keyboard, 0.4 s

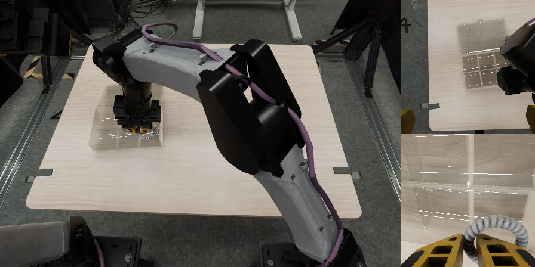R -163 510 321, -21 98 -4, 97 22 8, 11. L -272 251 309, 2 88 47, 100 -1 -3, 94. Camera 574, -1 86 52, 100 1 0

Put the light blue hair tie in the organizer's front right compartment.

R> d3 f8 s3 x11
